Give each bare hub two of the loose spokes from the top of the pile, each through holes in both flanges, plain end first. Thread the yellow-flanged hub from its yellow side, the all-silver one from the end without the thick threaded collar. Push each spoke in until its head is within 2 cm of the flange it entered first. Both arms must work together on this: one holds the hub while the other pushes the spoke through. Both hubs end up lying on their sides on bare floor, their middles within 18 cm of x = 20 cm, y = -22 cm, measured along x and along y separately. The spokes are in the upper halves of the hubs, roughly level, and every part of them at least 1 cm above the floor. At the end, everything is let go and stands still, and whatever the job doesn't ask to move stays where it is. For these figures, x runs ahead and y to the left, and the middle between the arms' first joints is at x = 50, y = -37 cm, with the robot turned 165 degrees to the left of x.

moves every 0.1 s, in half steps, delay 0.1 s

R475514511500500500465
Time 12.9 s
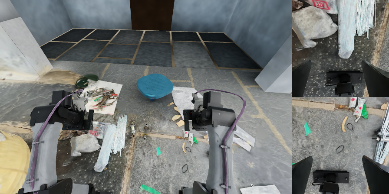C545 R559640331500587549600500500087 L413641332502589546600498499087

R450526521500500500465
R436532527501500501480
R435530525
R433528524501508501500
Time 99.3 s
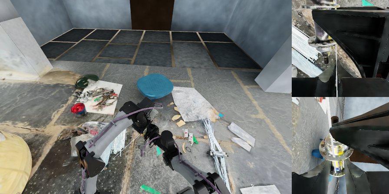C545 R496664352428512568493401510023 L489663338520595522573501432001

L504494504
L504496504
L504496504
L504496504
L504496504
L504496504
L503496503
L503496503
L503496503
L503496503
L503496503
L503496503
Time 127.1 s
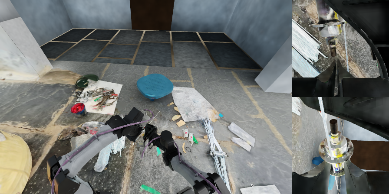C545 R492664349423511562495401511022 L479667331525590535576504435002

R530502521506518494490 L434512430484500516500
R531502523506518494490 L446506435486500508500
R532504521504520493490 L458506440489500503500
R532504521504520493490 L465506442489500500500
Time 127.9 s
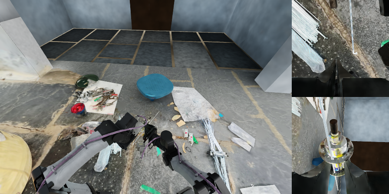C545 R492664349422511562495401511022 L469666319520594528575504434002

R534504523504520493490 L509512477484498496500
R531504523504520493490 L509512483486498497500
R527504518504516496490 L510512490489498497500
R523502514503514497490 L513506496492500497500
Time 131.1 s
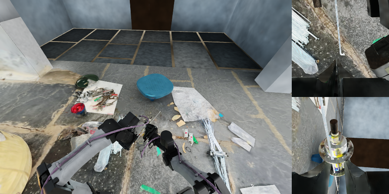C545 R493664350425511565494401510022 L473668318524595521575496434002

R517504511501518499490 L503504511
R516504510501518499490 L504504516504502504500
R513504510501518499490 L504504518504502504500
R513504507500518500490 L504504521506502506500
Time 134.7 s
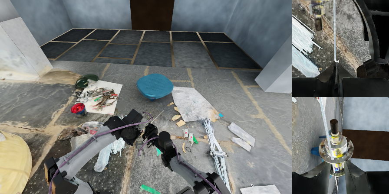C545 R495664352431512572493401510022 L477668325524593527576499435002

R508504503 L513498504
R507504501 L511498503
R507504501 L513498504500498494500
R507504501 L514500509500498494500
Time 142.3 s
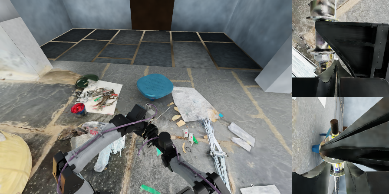C545 R496664352433512573494401510022 L492665341541580543574498433000

L493518499500498500500
L492514494
L490514493
R496498499 L490514490
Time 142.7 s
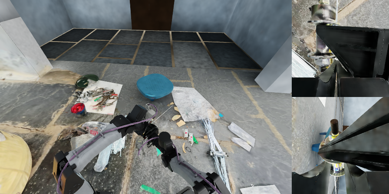C545 R496664352434512574494401510022 L493665342542579545574498433000

L489514491
L490514490
L490514490
L490514490
L490514490
L490514490
L490508490
L492504491
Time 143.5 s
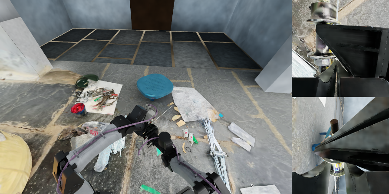C545 R496664352434512574494401510022 L493667342541579545575499433000

L493504490
L493504490
L492504491
L492504491
L493504490
L493504490
L493504490
L492504491
L492504491
L494502491
L496500493
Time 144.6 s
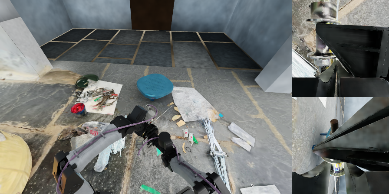C545 R496665352433512574494401511022 L492667342541580544575499434000

L494500494
L494500494
L496500493
L482486476
L466472460
L448450459
L441430469
L446432480
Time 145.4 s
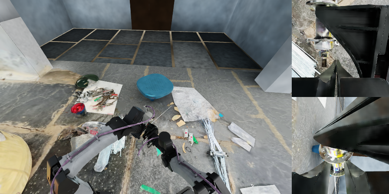C545 R496664352433512573494401510022 L487664336540581543575498434000

L450464513504500496514
L455492537507500496509
L449518548506500497506
L462524527
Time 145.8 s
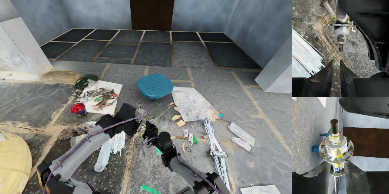C545 R496664352433512573494401510022 L479661339540580545576498435010

L460532522497502500500
L459534530499500499500
L446546539496496501500
L460538525
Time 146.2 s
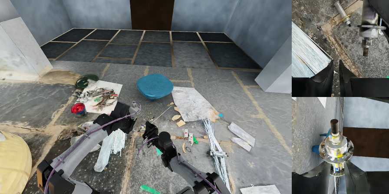C545 R496664352433512573494401510022 L472665346539580546578498437008

R501500499506500503490 L465544527494496503500
R501500499508500509490 L460556534492494503500
R501512499507500510490 L449568542487490504500
R503546497494500503490 L462558530487494504500
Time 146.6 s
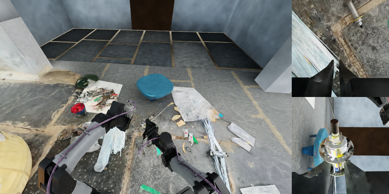C545 R495657352433500574500400500022 L465670352537580547580498441008

R504566496489500500490 L463554528487492504500
R504566493492500503490 L460554534489488503500
R504562493494500506490 L449562545487482504500
R504566493489500503490 L462550530489486503500
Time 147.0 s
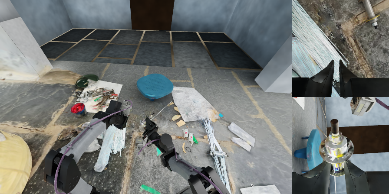C545 R495655353433491573505400493022 L458678358532583546584497446008

R504570493487500501490 L463548531489484503500
R506562492493500504490 L457544539490478504500
R506560492494500506490 L446554551487472504500
R506568494487500501490 L442554558487464507500
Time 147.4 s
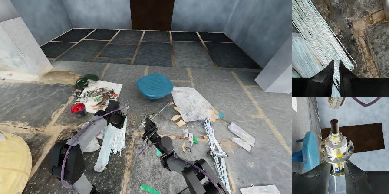C545 R495655353433483572511401487022 L452687362527587542588495453008

R506568494483500497490 L442544563490460507500
R507560493482500496490 L453530555493466507500
R506554492484502496490 L450532555490460507500
R506552492484502496490 L449538554486456508500
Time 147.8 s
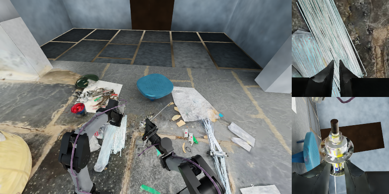C545 R495657353433482572513402487022 L445696369518591538595495468008

R507552493486502494490 L457530542490464507500
R510552493486502494490 L459534535490464507500
R510552493486502494490 L463528531491466508500
R510552493486502494490 L463528537491464508500
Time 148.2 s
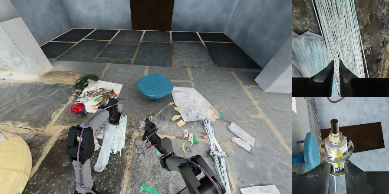C545 R495657353433482572513402487022 L440702375509594534599496484008

R510552493486502494490 L469522525493472507500
R510552493486502494490 L477522517497480506500
R507542496487502496490 L484520513499488504500
R506528500492500497490 L487522513500490503500
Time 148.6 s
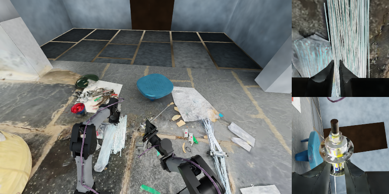C545 R495661352433485573512401490022 L437706377504595531600498494008

R504518501 L487522510500492503500
R501514501 L486522506499492504500
R500514500 L486526500497494503500
R500514500 L486532497496494504500
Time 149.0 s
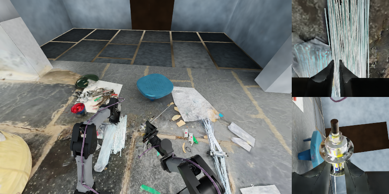C545 R495662352433486573511401492022 L437707379504594533600498495008

R501514501 L484540493493494504500
R503514500 L484542490493494504500
R503512500 L486538489493494504500
R503512500 L484530487493494504500
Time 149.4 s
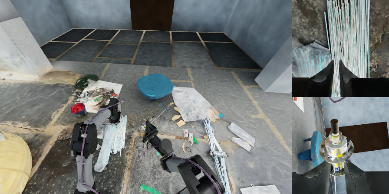C545 R495662352433487573511401492022 L437708380504594534600498495008

R500512500 L484524490493494504500
R500512500 L486524491493494504500
R501512501 L486522491493494504500
R503512500 L486522491493494504500
R503510500 L486522491493494504500
R501510499 L486522491493494504500
R500510500 L486522491493494504500
